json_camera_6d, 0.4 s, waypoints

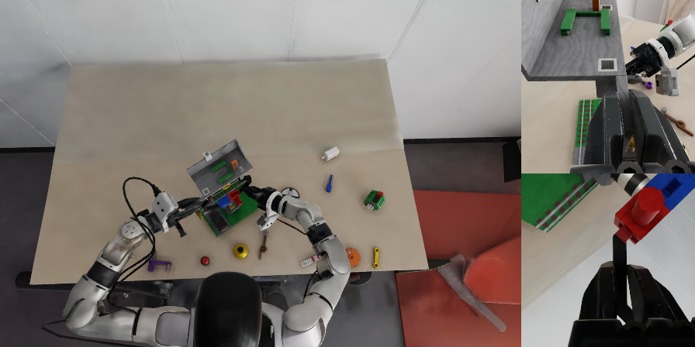R -41 47 1046, -78 -33 52, -59 13 -80, 10. L -160 72 895, 79 -39 48, 56 78 -29, 8. Camera 1092, 1 -38 -92
{"right": {"position": [-0.041, 0.047, 1.046], "rotation": [-0.199, 0.934, 0.297, -0.589, 0.129, -0.798], "gripper": 0.010}, "left": {"position": [-0.160, 0.072, 0.895], "rotation": [0.257, -0.498, -0.828, 0.559, 0.775, -0.293], "gripper": 0.008}}

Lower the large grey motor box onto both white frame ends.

{"right": {"position": [-0.041, 0.047, 1.047], "rotation": [-0.198, 0.934, 0.297, -0.590, 0.128, -0.797], "gripper": 0.000}, "left": {"position": [-0.160, 0.074, 0.896], "rotation": [0.279, -0.514, -0.811, 0.558, 0.774, -0.299], "gripper": 0.000}}
